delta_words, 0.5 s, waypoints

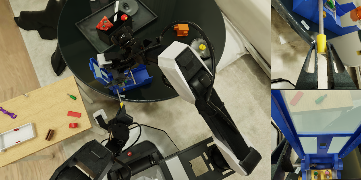R -128 607 279, -78 57 -27, -32 0 95, 84. L -54 681 166, 10 40 91, 68 -70 23, 14. Camera 742, 0 94 34, 100 0 0

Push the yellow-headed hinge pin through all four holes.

R right 0 tipaway 0 close 13 L left 7 up 1 away 15 tipaway 0 close 14
